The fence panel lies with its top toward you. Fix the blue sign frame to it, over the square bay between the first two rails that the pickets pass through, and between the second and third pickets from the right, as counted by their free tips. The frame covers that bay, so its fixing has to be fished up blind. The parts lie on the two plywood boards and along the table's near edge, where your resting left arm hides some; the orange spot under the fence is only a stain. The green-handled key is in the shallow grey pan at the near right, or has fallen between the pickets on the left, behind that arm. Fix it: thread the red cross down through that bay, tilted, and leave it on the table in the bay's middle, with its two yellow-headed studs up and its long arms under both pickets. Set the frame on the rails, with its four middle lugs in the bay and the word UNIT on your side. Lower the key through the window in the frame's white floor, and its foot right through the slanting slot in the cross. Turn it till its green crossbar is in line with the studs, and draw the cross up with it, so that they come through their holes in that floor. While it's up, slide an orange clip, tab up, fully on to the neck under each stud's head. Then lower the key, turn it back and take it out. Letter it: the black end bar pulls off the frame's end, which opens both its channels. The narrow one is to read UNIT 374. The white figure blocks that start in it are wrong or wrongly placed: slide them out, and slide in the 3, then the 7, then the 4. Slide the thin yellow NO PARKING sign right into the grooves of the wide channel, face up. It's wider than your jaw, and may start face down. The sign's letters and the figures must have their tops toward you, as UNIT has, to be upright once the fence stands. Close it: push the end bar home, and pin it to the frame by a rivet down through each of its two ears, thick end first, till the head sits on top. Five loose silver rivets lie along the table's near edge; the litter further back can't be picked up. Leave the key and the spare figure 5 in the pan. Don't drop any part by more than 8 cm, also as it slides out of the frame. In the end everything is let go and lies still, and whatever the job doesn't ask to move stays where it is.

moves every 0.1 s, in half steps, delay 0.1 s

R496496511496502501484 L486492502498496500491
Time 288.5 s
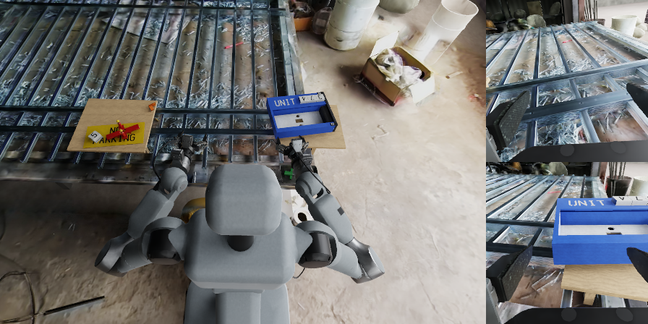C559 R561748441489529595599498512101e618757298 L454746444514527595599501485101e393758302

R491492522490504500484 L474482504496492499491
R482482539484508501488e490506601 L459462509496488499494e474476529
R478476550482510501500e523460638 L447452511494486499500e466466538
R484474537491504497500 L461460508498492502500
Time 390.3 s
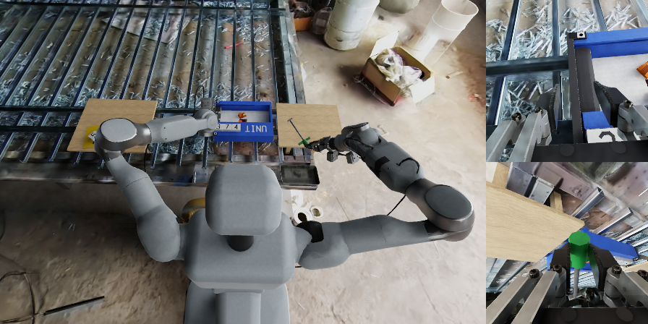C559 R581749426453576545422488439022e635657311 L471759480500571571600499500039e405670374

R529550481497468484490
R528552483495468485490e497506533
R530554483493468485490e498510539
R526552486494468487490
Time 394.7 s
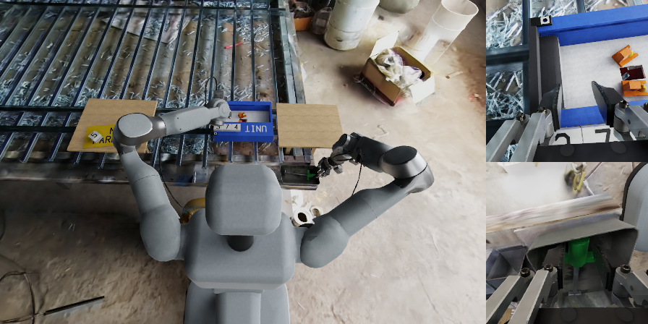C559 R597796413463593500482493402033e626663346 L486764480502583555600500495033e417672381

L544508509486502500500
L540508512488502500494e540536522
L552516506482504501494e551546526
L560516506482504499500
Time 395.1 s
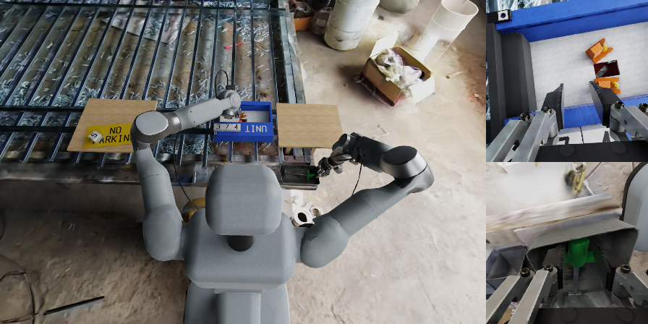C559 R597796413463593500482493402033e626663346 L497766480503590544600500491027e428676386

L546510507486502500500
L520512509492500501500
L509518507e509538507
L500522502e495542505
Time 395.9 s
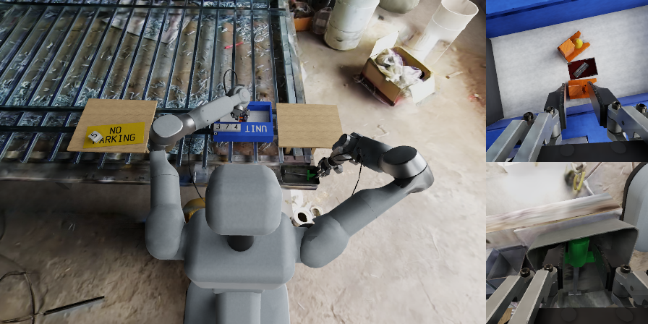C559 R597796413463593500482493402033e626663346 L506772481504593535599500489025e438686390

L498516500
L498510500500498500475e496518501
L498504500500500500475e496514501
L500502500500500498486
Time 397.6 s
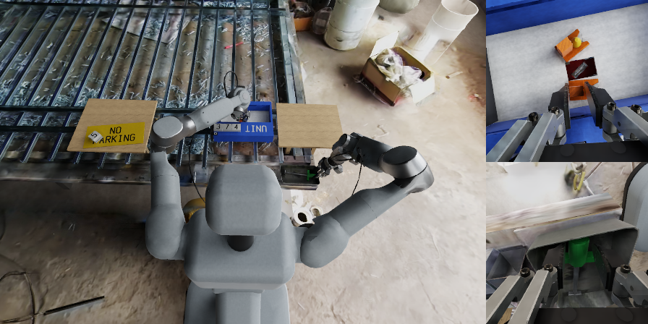C559 R597796413463593500482493402033e626663346 L507774481504593536599499489021e438688390

hold
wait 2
L498476500
L498452500
L482442503506498499500
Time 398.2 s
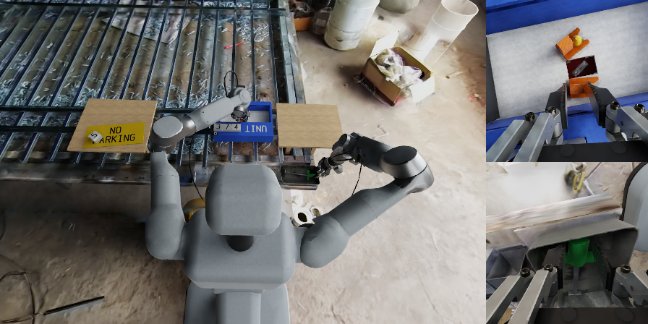C559 R597796413463593500482493402033e626663346 L506772480504594535599500489023e437687390

L464450504512496498500
L443468499518496499506e422498480
L435478497522496498506e411504474
L445492489518496497505
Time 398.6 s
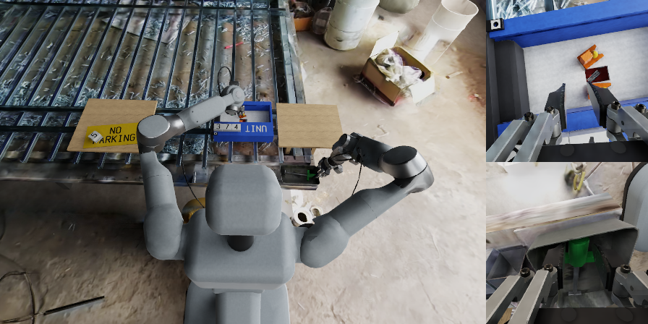C559 R597796413463593500482493402033e626663346 L495762482503588547600500494027e425684386

L443494489520498499507
L440492492522498498506
L438494490518496499500
L466498491510498500500
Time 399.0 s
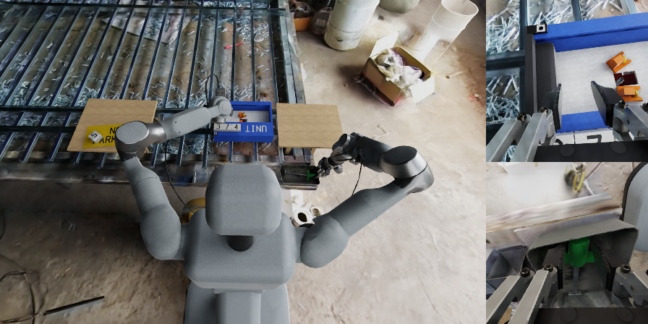C559 R597796413463593500482493402033e626663346 L483761481502580560600499497033e411685381

L472498492510498500506
L469496497512498500506
L465502496508498499500
L475500496506498499500
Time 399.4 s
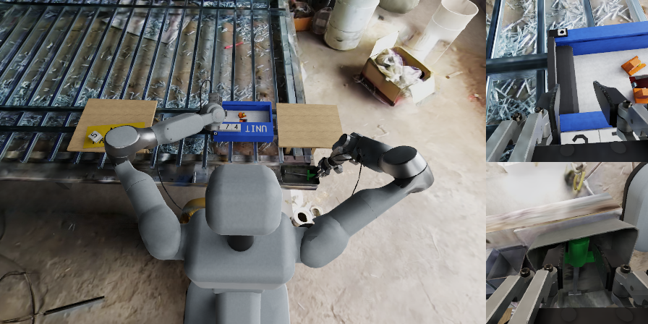C559 R597796413463593500482493402033e626663346 L477760480502575566600499499039e404686377

L479500497506498501500
L483500497506500501500
L483502497
L482500499504498499500
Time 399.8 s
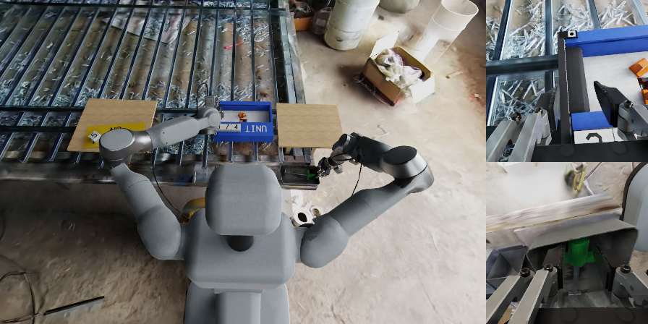C559 R597796413463593500482493402033e626663346 L474759480501573568600499499039e401686375

L484498499
L485502496504500499500
L492500499
L496504499
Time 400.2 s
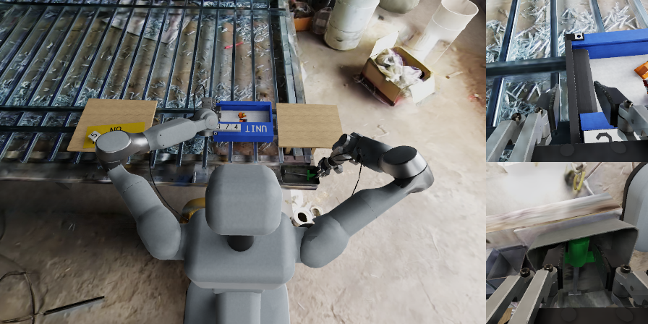C559 R597796413463593500482493402033e626663346 L471759480501571571600499500039e399687373

hold
hold
hold
L497516509500500500487
L496528515500500500487
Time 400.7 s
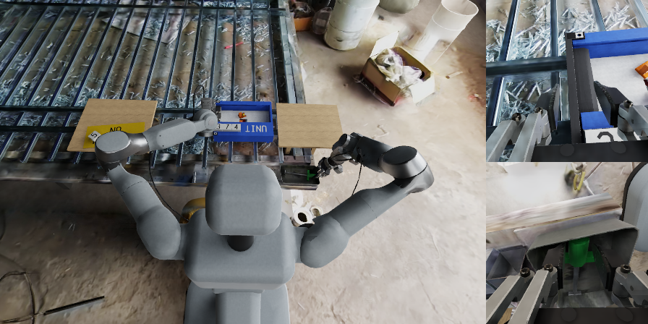C559 R597796413463593500482493402033e626663346 L471760481501571571600498500036e399687373

L496532515498498502491
L496524513
L498514511
L497512509
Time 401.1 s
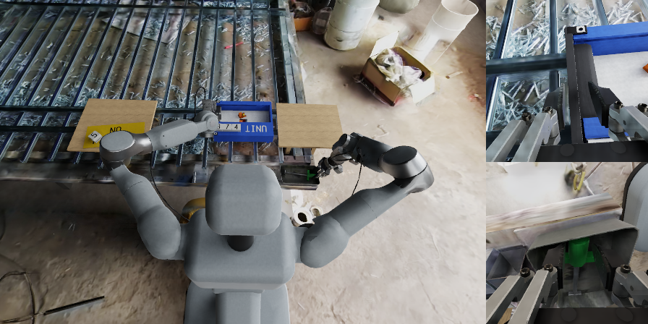C559 R597796413463593500482493402033e626663346 L471765483500571570600499500027e401689375

L499512508
L499514508
L497514509
L499514508
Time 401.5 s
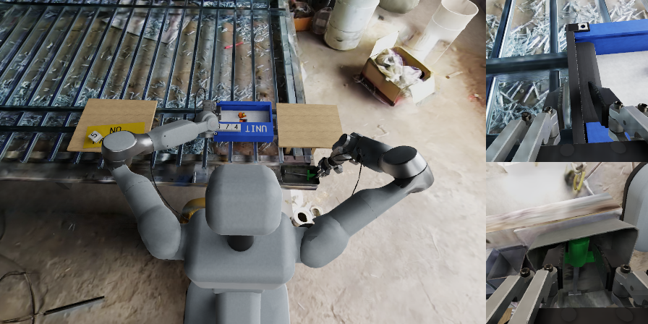C559 R597796413463593500482493402033e626663346 L471767484500571570600499500027e402690375

L499510506
L499504504500500500473
L498500502500500500473
L498500500500500500484
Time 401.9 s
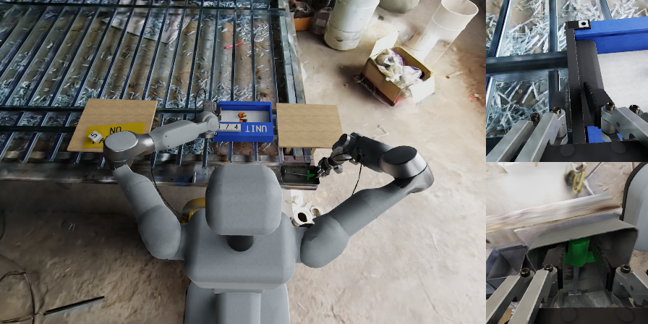C559 R597796413463593500482493402033e626663346 L471769485500571570600499500014e402691376

L500498500500500500489
L500498500500500500489
L500498500500500500489
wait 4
R502490500 L484498501
R502480500 L468498501
R504466499 L456498503
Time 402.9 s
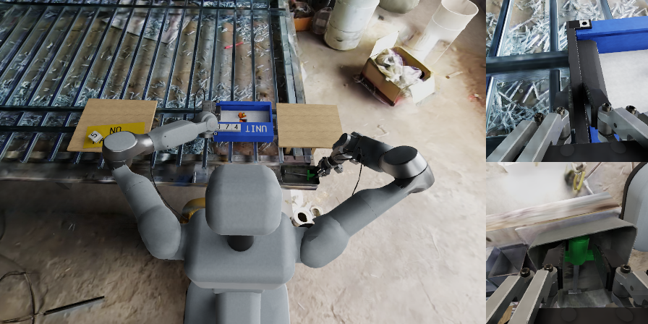C559 R597795413463593500482493402033e626662345 L469769485501571570600499500012e401691375

R506458497 L460498501
R506450501500504502500 L450482502
R506446501498508502500 L440468504
R503462504498514502500 L429466514504498501490
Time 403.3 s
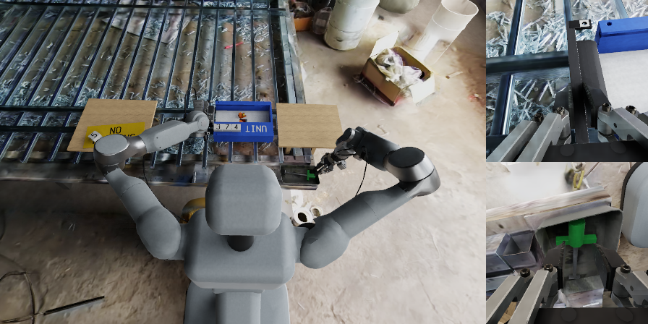C559 R598784413463593500480492402033e627658341 L458766485500572570600499500012e395690370

R499478506496518503500 L430478518507496503490e471510472
R498488502494520503500 L428488518505496503490e474514476
R500492502498512500500 L458494513
R501496504498514500500 L454492516504496501490
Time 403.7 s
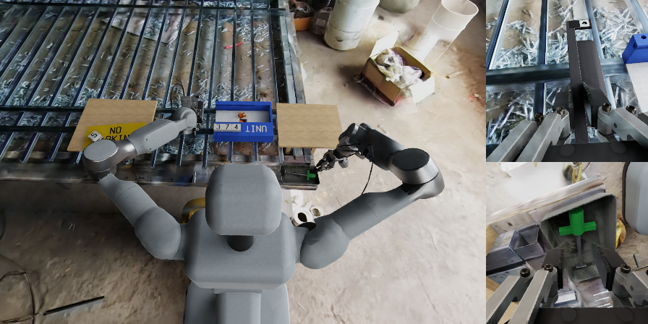C559 R598781415462592503469490405033e627657339 L446763488498570572600501502012e390690365

R496498503494520503500 L444492519504498501490
R497496505494522503500 L421494523505494503490
R499496506496516503500 L442494518505494503490
R497496507496516503500 L448492517
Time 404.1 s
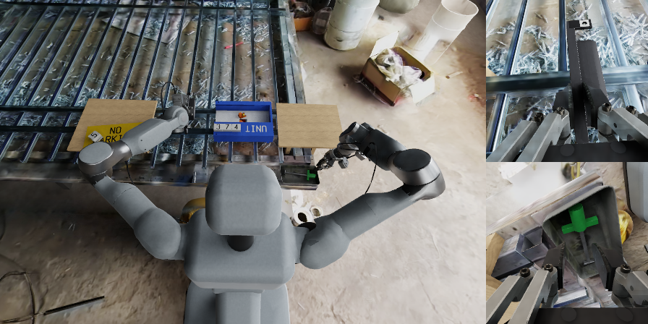C559 R598780416461592505457486411033e627657338 L435762491496568573600502504012e387690362

R497496509496522503500 L438490520504498501490
R497496509496522503500 L417490524505494505490
R494496503496514503500 L444494517
R495496505496514503505 L448494517e492508491
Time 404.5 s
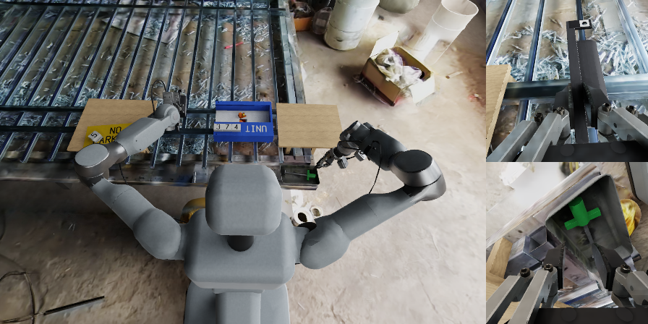C559 R597779417460591507446483418033e628657337 L424761494493566575600504505012e385690360

R495496507497520505505 L437490521503500504490e490508489
R495496507497524505500 L419492524
R496498503496516503500 L444496515
R494496503497514505500 L444494515501498504490
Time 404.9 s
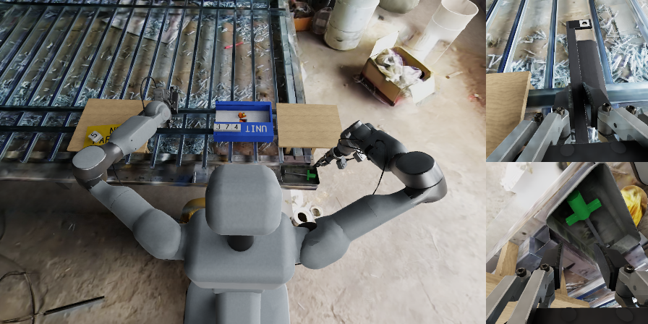C559 R597778419459591511435480427037e629657336 L413760498493565575600505505012e384691358

R495494507497520507500 L437492521499500506490
R497494509497524505500 L421488523
R497496505498516502500 L444490517
R494496503499514504500 L444492517499500504490
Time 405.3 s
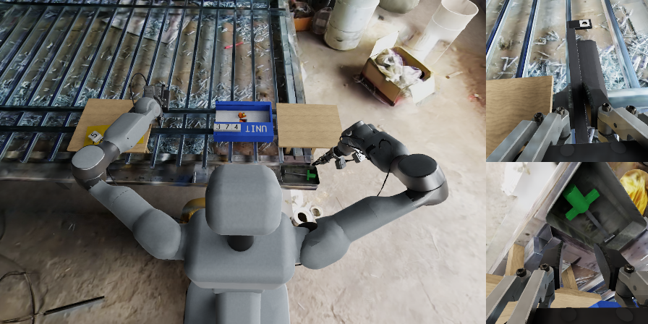C559 R596777420458590514426476437037e630658334 L401759501491566575600508505012e384690358

R495496505497520507500e494486499 L436494519497504507490
R495496507497522509500e490482502 L419488524497502507490
R502500502498514502500 L442490516
R500502500498514502500 L444490517499500504490
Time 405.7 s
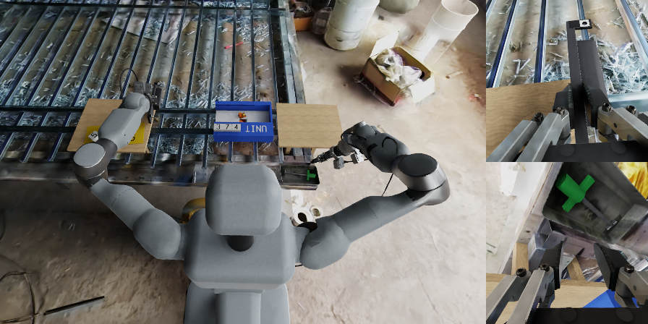C559 R595775422457588519420472448037e629656334 L390758504491567573599511502012e385689360

R494496503497520507500 L438492520497502505490e520484523
R494496503497522509500e499492492 L419488524497500507490e527482528
R496498503499514506500e492484501 L438488516499500506490
R500498502499520506500 L442496516499500504490
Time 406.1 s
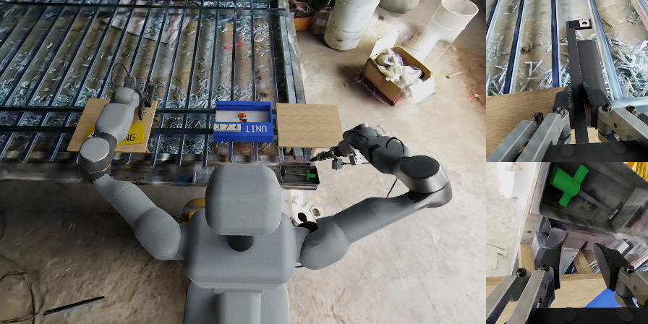C559 R594774423455586524415467459037e630656332 L379757508491569572599514499012e388687363

R497494509498532511500 L442504518497502505490
R493494505496534513505e507500481 L451518512
R491494508496534513505e503494483 L472530503
R495494507496534511500 L496538501
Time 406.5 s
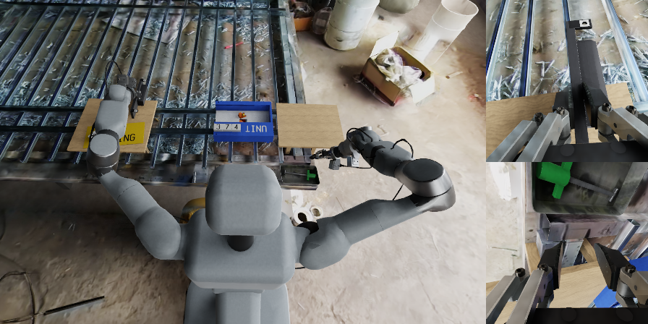C559 R594773426455583533411460480040e631656329 L370759510490570571599516499012e392689368

R493494507494534513500 L502536502
R491494506492534513500 L500522502500500500521
R493494505492534513500 L498506500500500500521
R491494508492532513500 L498498502500500500517
